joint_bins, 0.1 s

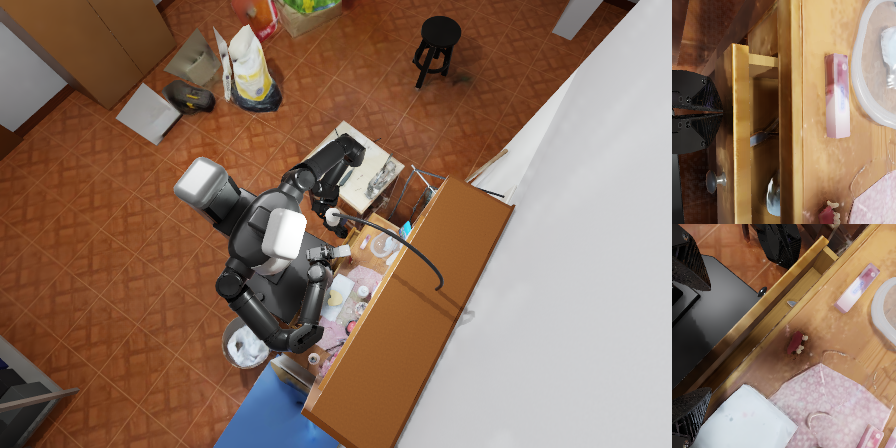R joints 106 -162 -80 -123 -139 20 -77, 216 87 195, 12 18 -98, 64 -77 -6, 92. L joints 123 106 36 -129 64 -30 58, 204 261 68, 62 -6 -79, -9 -100 0, 0. Camera 394 -177 1705, -16 28 -95, 87 49 0

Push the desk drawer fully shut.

128 128 128 128 128 128 128 255 125 128 130 128 133 131 126 0
